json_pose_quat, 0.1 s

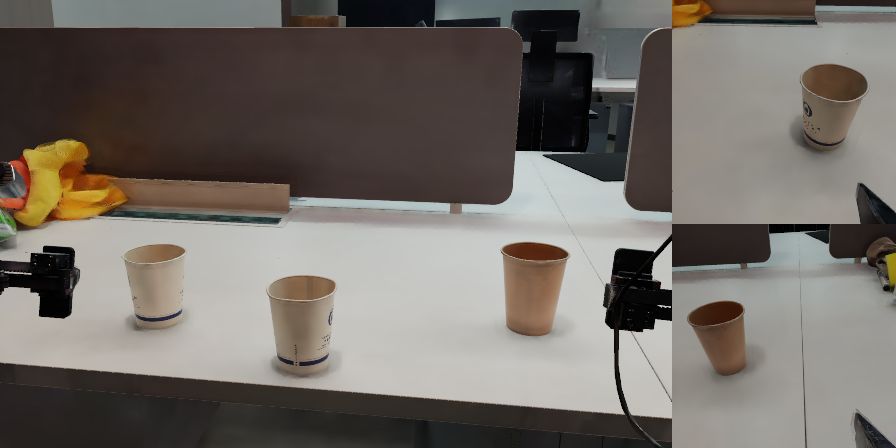R 245 -287 134, 98 8 -19, 7 -99 -8, 88. L 240 306 113, 96 1 -26, 1 -100 -1, 88. Camera -325 -90 339, 95 16 -27, 16 -99 0
{"right": {"position": [0.245, -0.287, 0.134], "rotation": [0.055, -0.770, 0.001, -0.636], "gripper": 0.088}, "left": {"position": [0.240, 0.306, 0.113], "rotation": [0.009, -0.795, -0.001, -0.607], "gripper": 0.088}}

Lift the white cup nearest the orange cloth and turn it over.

{"right": {"position": [0.247, -0.281, 0.137], "rotation": [0.063, -0.775, 0.009, -0.628], "gripper": 0.083}, "left": {"position": [0.250, 0.302, 0.112], "rotation": [0.004, -0.805, 0.006, -0.593], "gripper": 0.083}}
